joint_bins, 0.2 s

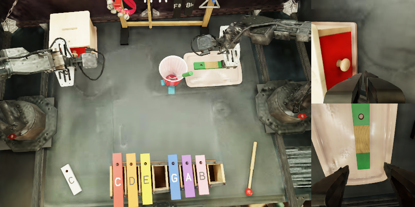R joints -43 -5 41 1 51 -43, 193 -260 60, 2 2 -100, 100 -1 2, 59. L joints 31 -18 54 31 45 9, 202 300 77, 42 1 -91, -91 -4 -42, 2. Camera -201 6 854, 28 0 -96, -6 -100 -1

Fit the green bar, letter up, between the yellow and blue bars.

128 128 128 128 128 128 255 128 128 128 128 128 128 13
